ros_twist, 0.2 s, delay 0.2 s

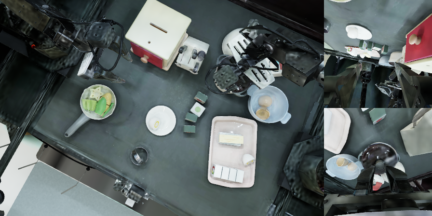R 159 -107 93, 0 1 -100, 50 87 1, 24. L -5 187 142, 3 -80 -60, 97 17 -19, 60. Camera -114 17 717, 10 5 -99, 46 -89 0

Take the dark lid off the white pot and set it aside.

right_twist: {linear: {x: -0.023, y: 0.014, z: 0.209}, angular: {x: 0.01, y: -0.01, z: 0.00}}
right_gripper: {position: 0.000}
left_twist: {linear: {x: 0.000, y: 0.000, z: 0.000}, angular: {x: 0.00, y: 0.00, z: 0.00}}
left_gripper: {position: 0.060}
